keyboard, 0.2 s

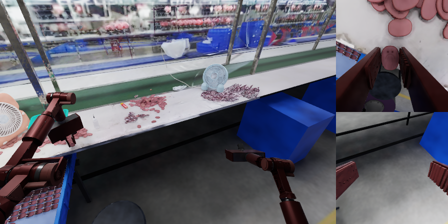R 389 707 642, -1 62 79, 100 0 1, 92. L -541 646 647, -6 100 5, 61 0 79, 23. Base. Camera 680, 0 56 83, 100 0 0

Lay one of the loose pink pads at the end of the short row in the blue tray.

L> r1 x5
